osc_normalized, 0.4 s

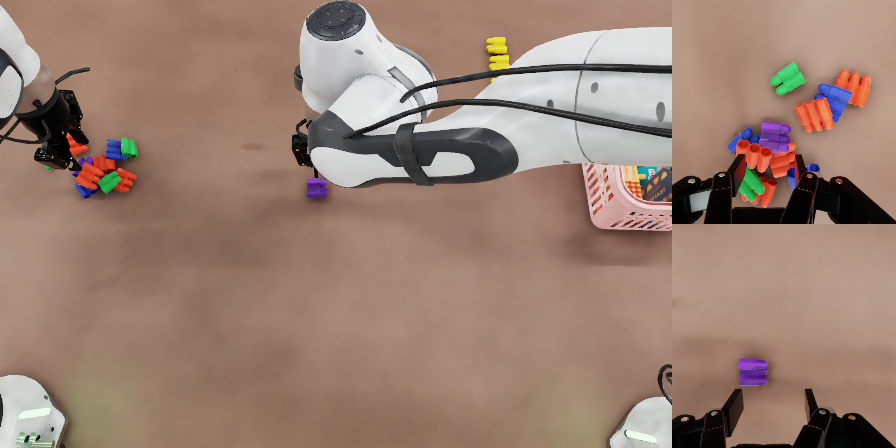R 429 14 88, -2 1 -100, 6 -100 -1, 63. L 460 487 69, -2 3 -100, 100 -2 -2, 53. Camera -2 0 892, 38 1 -93, 3 -100 0

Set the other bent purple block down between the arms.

[-0.015, 0.049, -0.024, -0.001, -0.004, -0.001, -0.39, 0.004, 0.063, -0.028, -0.018, 0.003, -0.007, -0.17]
